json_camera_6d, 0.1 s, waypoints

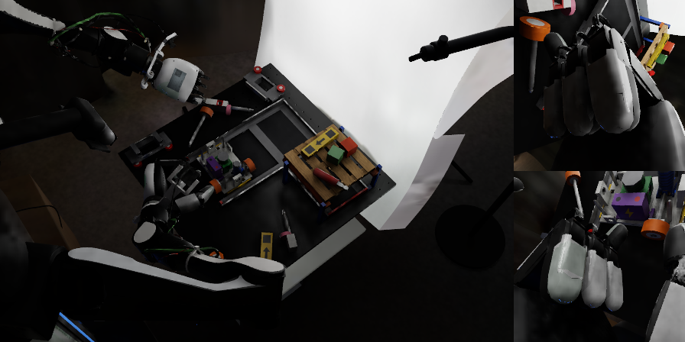R -126 25 1213, 65 7 76, 55 64 -54, 39, tips 36 103 71, 38 39 77, 23 74 6, 39 72 -7, 54 70 -20. L -184 -204 1358, -5 49 87, 92 37 -15, 78, tips 31 -125 77, 34 -22 81, 19 -74 13, 34 -73 -1, 48 -73 -14. Camera 1142, 0 -51 -86
{"right": {"position": [-0.126, 0.025, 1.213], "rotation": [0.522, -0.768, -0.371, 0.554, 0.635, -0.537], "gripper": 0.039, "thumb": [0.036, 0.103, 0.071], "index": [0.038, 0.039, 0.077], "middle": [0.023, 0.074, 0.006], "ring": [0.039, 0.072, -0.007], "little": [0.054, 0.070, -0.020]}, "left": {"position": [-0.184, -0.204, 1.358], "rotation": [0.399, -0.789, 0.467, 0.915, 0.372, -0.154], "gripper": 0.078, "thumb": [0.031, -0.125, 0.077], "index": [0.034, -0.022, 0.081], "middle": [0.019, -0.074, 0.013], "ring": [0.034, -0.073, -0.001], "little": [0.048, -0.073, -0.014]}}

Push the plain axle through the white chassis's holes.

{"right": {"position": [-0.126, 0.026, 1.213], "rotation": [0.522, -0.772, -0.364, 0.560, 0.631, -0.537], "gripper": 0.045, "thumb": [0.036, 0.101, 0.071], "index": [0.038, 0.040, 0.076], "middle": [0.023, 0.074, 0.006], "ring": [0.039, 0.072, -0.007], "little": [0.054, 0.070, -0.020]}, "left": {"position": [-0.175, -0.201, 1.357], "rotation": [0.400, -0.787, 0.469, 0.915, 0.370, -0.159], "gripper": 0.052, "thumb": [0.032, -0.123, 0.077], "index": [0.034, -0.024, 0.081], "middle": [0.019, -0.074, 0.013], "ring": [0.034, -0.073, -0.001], "little": [0.048, -0.073, -0.014]}}
